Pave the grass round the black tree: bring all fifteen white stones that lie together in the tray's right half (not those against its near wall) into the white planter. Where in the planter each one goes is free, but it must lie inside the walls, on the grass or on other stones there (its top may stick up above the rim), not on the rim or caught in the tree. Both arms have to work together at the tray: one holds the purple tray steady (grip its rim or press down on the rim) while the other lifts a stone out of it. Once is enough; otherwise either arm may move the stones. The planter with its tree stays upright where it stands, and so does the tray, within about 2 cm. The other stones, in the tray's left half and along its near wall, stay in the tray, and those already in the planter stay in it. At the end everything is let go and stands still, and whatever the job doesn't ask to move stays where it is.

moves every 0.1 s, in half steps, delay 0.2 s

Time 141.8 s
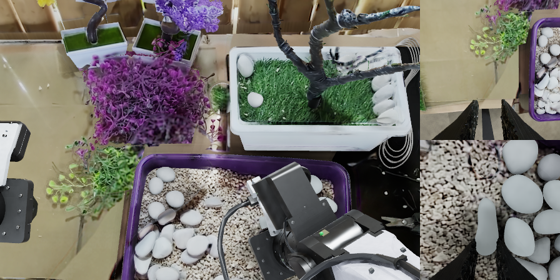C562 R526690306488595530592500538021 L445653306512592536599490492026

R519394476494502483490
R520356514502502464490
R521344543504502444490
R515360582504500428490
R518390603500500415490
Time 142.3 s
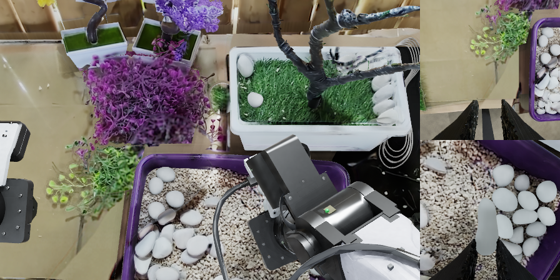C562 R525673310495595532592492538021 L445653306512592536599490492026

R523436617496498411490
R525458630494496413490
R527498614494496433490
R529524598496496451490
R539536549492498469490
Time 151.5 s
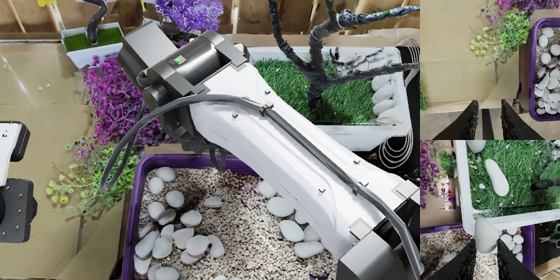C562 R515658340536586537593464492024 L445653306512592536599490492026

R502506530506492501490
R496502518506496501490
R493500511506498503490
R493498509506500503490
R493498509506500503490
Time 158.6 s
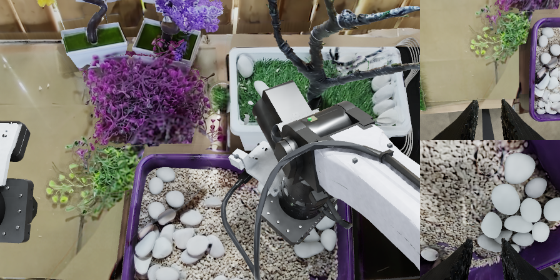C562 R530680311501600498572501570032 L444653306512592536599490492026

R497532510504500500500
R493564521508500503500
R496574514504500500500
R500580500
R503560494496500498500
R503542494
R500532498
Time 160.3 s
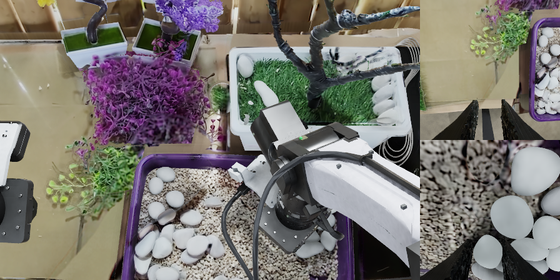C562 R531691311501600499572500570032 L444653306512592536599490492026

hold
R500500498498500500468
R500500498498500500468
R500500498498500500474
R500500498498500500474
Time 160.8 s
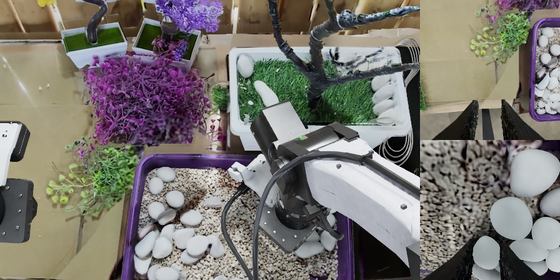C562 R530691311501600499572500570027 L444653306512592536599490492026

R500500498498500500474
hold
R503484492496500498490
R506470487492500497490
R508432483497502494490
R508398485503504490490
R503360523529516475490
R503334559555528460490
R497338596569536446490
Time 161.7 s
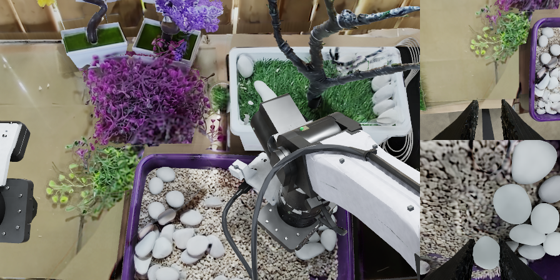C562 R531685310504600497572500569027 L444653306512592536599490492026

R503354615572546438490
R513384630562552431490
R521414633551554425490
R527456618537546438490
R531480600530534451490
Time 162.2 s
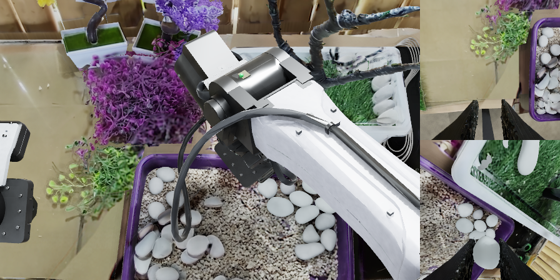C562 R524660333533590529576457548027 L444653306512592536599490492026

R533498558520522470490
R530510534512514481490
R530494516512510487490
R525488511511508491490
R521488510509506491490
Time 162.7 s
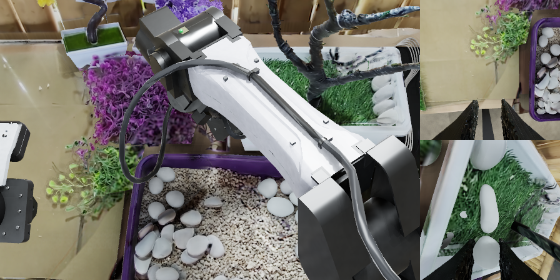C562 R524662349554578532571438532027 L444653306512592536599490492026

R519488508509506491490
R519488508509506491490
R519488508509506491490
R517490508509506493490
R513492506507504495490
R508496503
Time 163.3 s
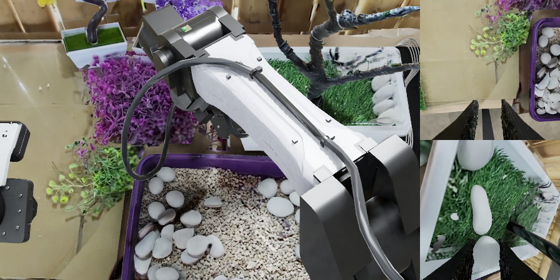C562 R525662349556576533571436529027 L444653306512592536599490492026

hold
hold
hold
hold
hold
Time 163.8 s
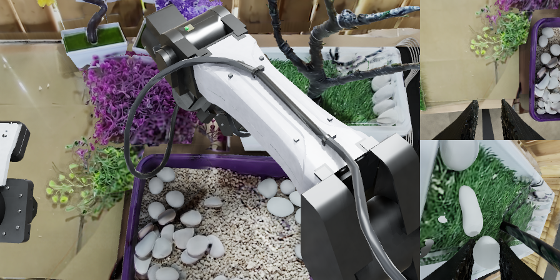C562 R527661350558574533570433526027 L444653306512592536599490492026

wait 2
R496498500500500502514
R496496500500498502509
R490480485496490504507
R484464468491480505500
R471466438482446516500
R460466413472416529500
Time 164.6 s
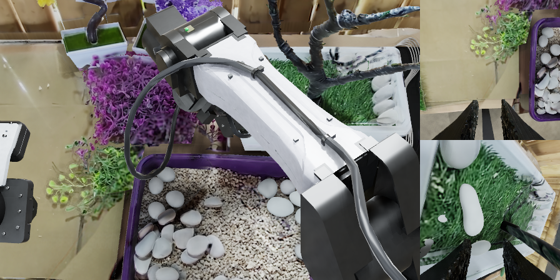C562 R527662349559574533569433527035 L444653306512592536599490492026

R461484387458398533500
R460512377444388530500
R466530391441388525500
R471534400443390522500
R479532405444392518500
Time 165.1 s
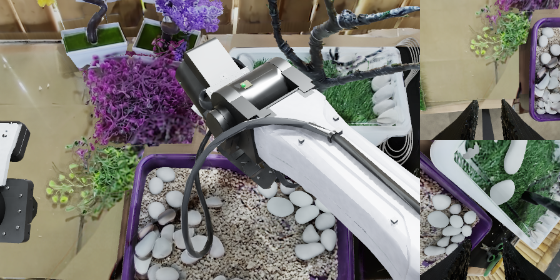C562 R529660329536587535555450567034 L444653306512592536599490492026

R491532402444396514500
R499542405445398506500
R503550406446398500500
R503564424454418497500
R501570444464440498500
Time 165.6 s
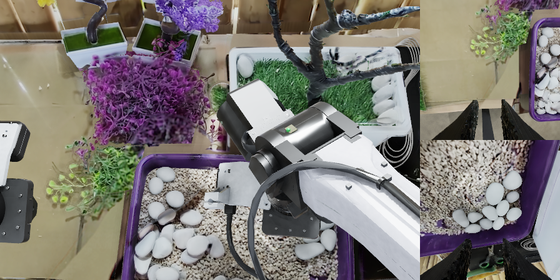C562 R531670311520597515506483598034 L444653306512592536599490492026

R492548469477462503500
R484528486487476509500
R478510495493486511500
R479504493493490511500
R479504490493492511500
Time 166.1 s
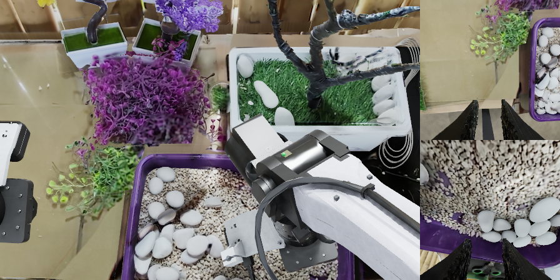C562 R535679304523597505479500598034 L444653306512592536599490492026

R481504488493492511500
R483504490493494509500
R489502491495496505500
R495500493
R498500496
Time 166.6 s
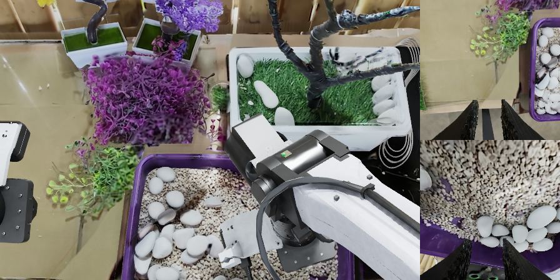C562 R533679303519598504476501597034 L444653306512592536599490492026

hold
hold
hold
R497530508504500502500
R490562515507500505500
R495568509506500503500
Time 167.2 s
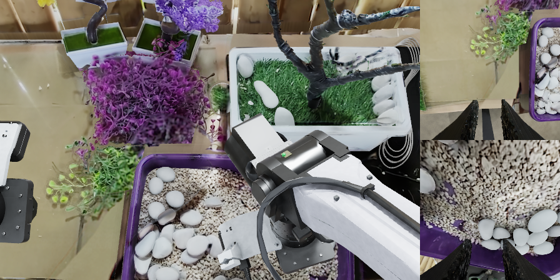C562 R532680303518598503476501597034 L444653306512592536599490492026

R495558509502500500500
R495530509
R495514509502500500500
R505506507
R515506510500498500500
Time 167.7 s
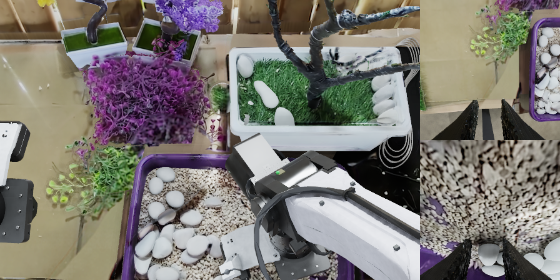C562 R533690302518598503476502597034 L444653306512592536599490492026

R515508508
R511508505500500500500
R507506505
R503504506
R503502506
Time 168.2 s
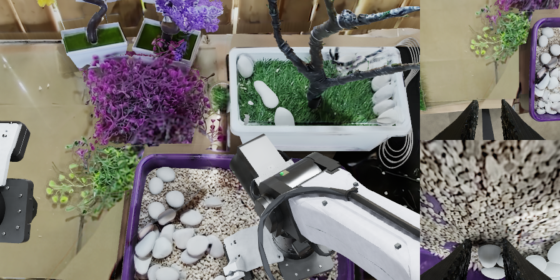C562 R534691302518598503474502597034 L444653306512592536599490492026

R503502506
R504502504
R504502504
R504502502
hold
hold
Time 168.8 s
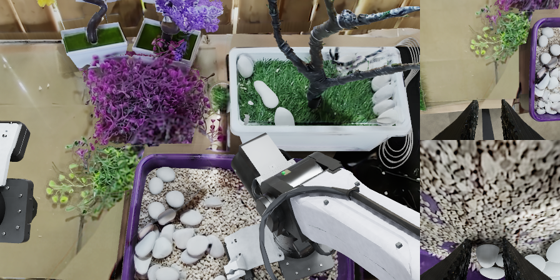C562 R534691303518598503474502597034 L444653306512592536599490492026

hold
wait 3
R500500500500502500478
R500500502502502500478
R502486496500502498476
R503470490496500498478
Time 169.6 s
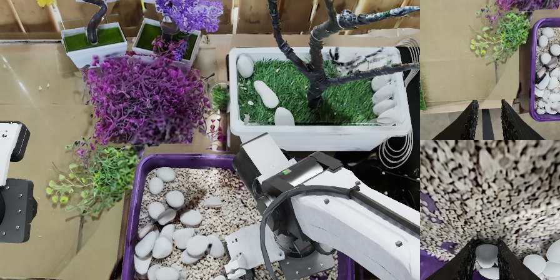C562 R534691303518598503475502597024 L444653306512592536599490492026

R503434488498502496478
R504400486499502492478
R481366524515506490490
R463350554532508486490
R450358583543508481490
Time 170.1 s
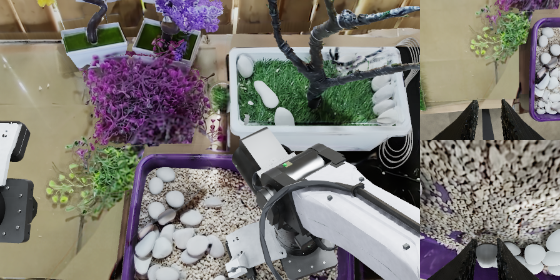C562 R534685303519598501475504597023 L444653306512592536599490492026

R453374595545510477490
R463402610543512473490
R470418619544514471490
R477430630543512473490
R478434638543510475490
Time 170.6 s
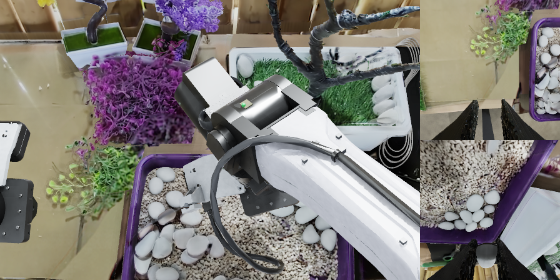C562 R521663323524594526476480595023 L444653306512592536599490492026

R491452648541510481490
R504468656538510484490
R522492636529510489490
R528506620527508495490
R525506579520506498490
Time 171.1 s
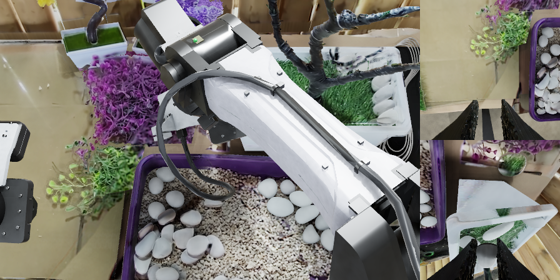C562 R516660350534584541478464591023 L444653306512592536599490492026

R516500552516504498490
R506496533512502497490
R501496524510502497490
R502496520508502497490
R502496518508502497490
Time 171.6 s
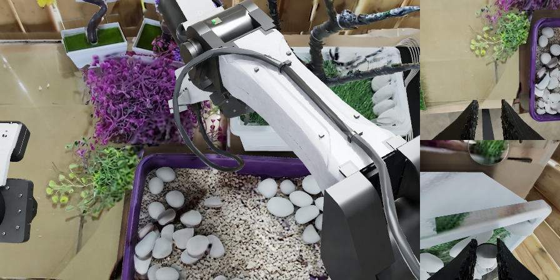C562 R520663360536582545481460590023 L444653306512592536599490492026

R502496518508502497490
R502496516508502497490
R502496514506502497490
R503496510
R501496506
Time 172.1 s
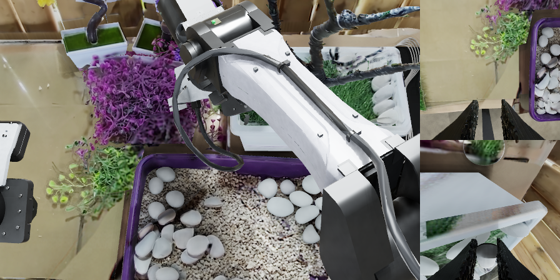C562 R520663361536581546481458589023 L444653306512592536599490492026

R500496504
R500496502
R500496502
hold
hold
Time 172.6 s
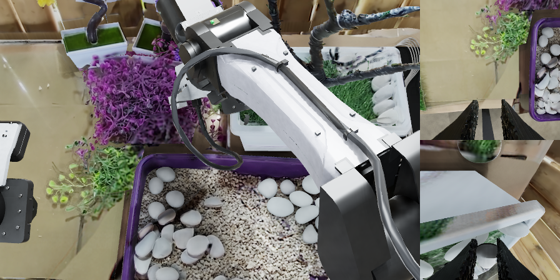C562 R521663363538580547481457588023 L444653306512592536599490492026

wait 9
R498498498500500502514
R496496498500500502509
R488484481500502502507
R482472462500506502500
R472458412500532514500
R464446363499556526500
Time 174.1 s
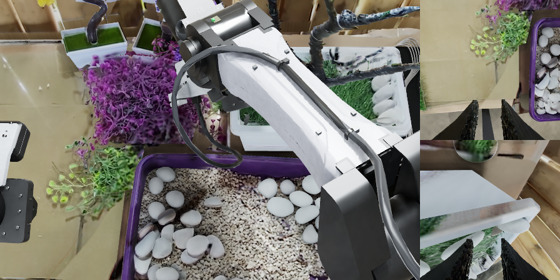C562 R521662363538580547481456588031 L444653306512592536599490492026

R464450339503576543500
R477456334506590555500
R501470349509598561500
R514492361507600563500
R521514374506600565500
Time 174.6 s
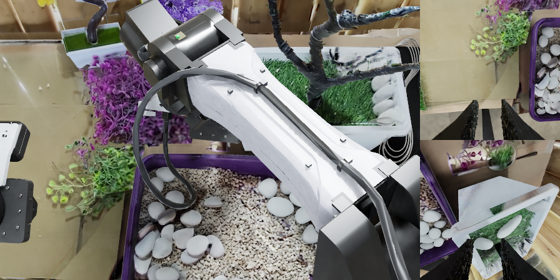C562 R514657343536586537519455587031 L444653306512592536599490492026

R520522383510598566500
R520522402520596569500
R520520418530596570500
R526524431538594571500
R533528441544596570500
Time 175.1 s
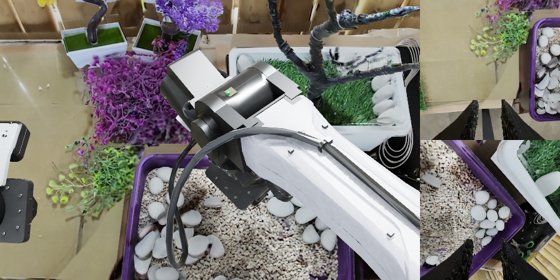C562 R521661320524594523575466558031 L444653306512592536599490492026

R544540451551596566500
R549550459557594563500
R544568471547572548500
R538576482535554530500
R517548506526534519500
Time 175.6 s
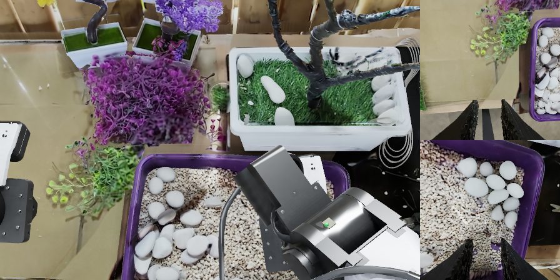C562 R533672303510593536599488504031 L444653306512592536599490492026

R506518517522522515500
R497494522521514512500
R502492516515510508500
R507496507512508503500
R508498503510508503500
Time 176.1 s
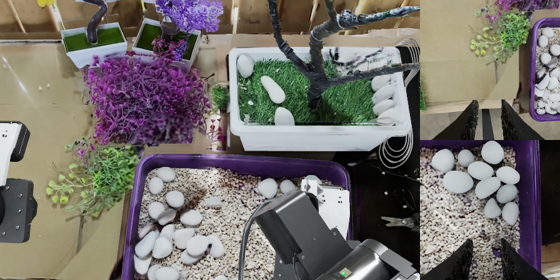C562 R536680302508590543599497488031 L444653306512592536599490492026

R508498501508506503500
R504498500506504501500
hold
hold
hold
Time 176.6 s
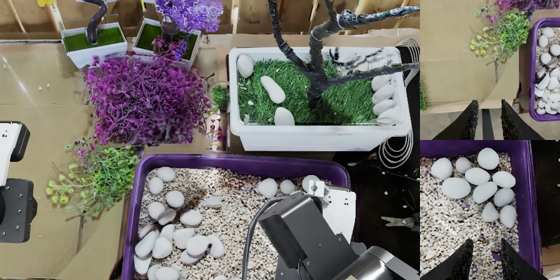C562 R537679303509588547599499484031 L444653306512592536599490492026

hold
hold
R492526513502498504500
R487550529507496507500
R491562523504496504500
R496558514498496500500
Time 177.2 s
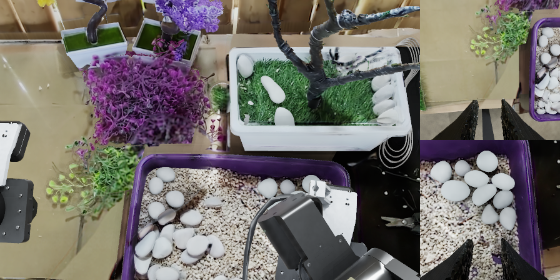C562 R537681303509587549598500483031 L444653306512592536599490492026

R493532509
R493518505496494500500
R497512526496492500500
R500510548496490500500
R499510544496492500500
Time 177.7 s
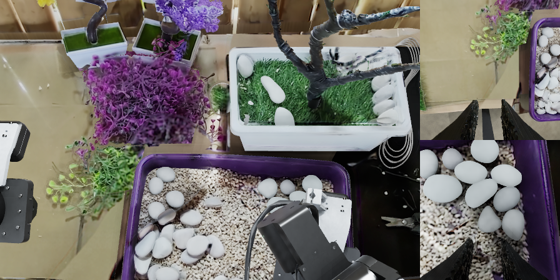C562 R538689305509587549598500481031 L444653306512592536599490492026

R488502533498492504500
R482500516498490504500
R482498512498492504500
R482500512498492504500
R482500512498492504500
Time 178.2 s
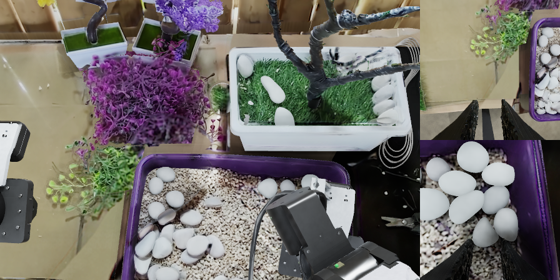C562 R541691309512587548598497480031 L444653306512592536599490492026

R482498512498492504500
R483498510496492504500
R485498508498492504500
R489500505498494504500
R496500502
hold
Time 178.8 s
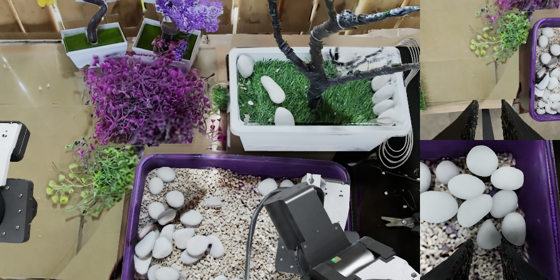C562 R539690310509588547599499483031 L444653306512592536599490492026

hold
hold
hold
hold
R503500506
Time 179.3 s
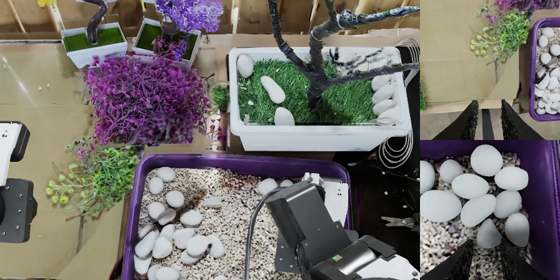C562 R538690310508588547599499485031 L444653306512592536599490492026

R505500511
R505500511
R501500506
hold
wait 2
R500498502502500500482
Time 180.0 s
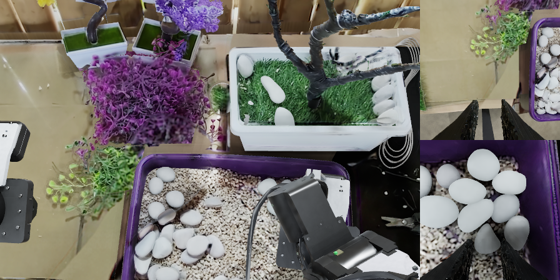C562 R539691311508588546599499484031 L444653306512592536599490492026

R500498502502502500482
R503488494498502498475
R508476485494502497476
R509446475491502491476
R513418461488504484490
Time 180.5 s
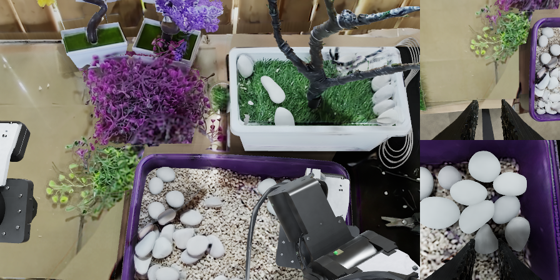C562 R539690312508588547599499484025 L444653306512592536599490492026

R488394481490506469490
R468390494487510452490
R452404519483512442490
R458422529480514433490
R477434546478514429490
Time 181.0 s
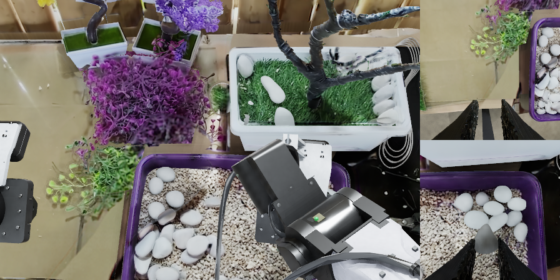C562 R529671316514587547599492486025 L444653306512592536599490492026

R488434555478510429490
R513446578481508437490
R532458590480506445490
R557492581485506460490
R574518573489506475490
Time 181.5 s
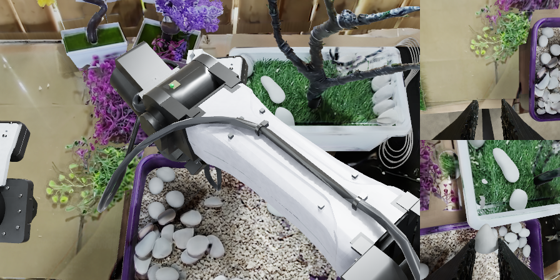C562 R512659338537583541593466484025 L444653306512592536599490492026

R577530529486504478490
R555526508490502483490
R529520495494500485490
R517520490494498485490
R516516486494498485490
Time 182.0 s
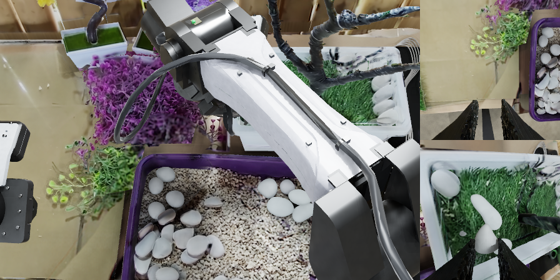C562 R522660351545582536589459480025 L444653306512592536599490492026

R516516486494500485490
R516516484494500485490
R516514484494500485490
R514512487495500487490
R509506491497500492490
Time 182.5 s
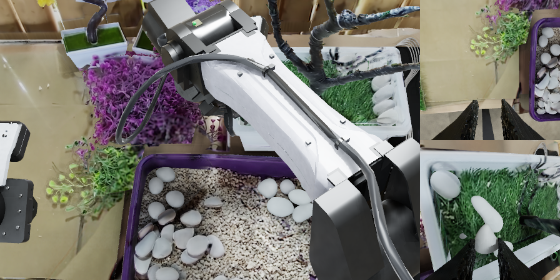C562 R522661351546581536589458480025 L444653306512592536599490492026

R505504493497500494490
R503502492
R501502492
R499500492
R499500492
